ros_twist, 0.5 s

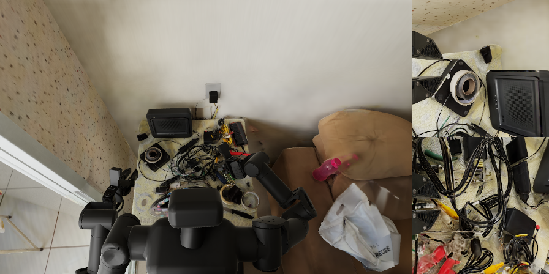R 451 -96 28, 40 35 -85, 54 -84 -8, 17. L 357 338 125, 80 -11 -59, -14 -99 0, 26. Camera -87 -43 1302, 48 2 -87, 3 -100 0

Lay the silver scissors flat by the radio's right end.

right_twist: {linear: {x: 0.000, y: 0.000, z: -0.016}, angular: {x: 0.00, y: 0.00, z: 0.00}}
right_gripper: {position: 0.017}
left_twist: {linear: {x: 0.000, y: 0.000, z: 0.000}, angular: {x: 0.00, y: 0.00, z: 0.00}}
left_gripper: {position: 0.027}
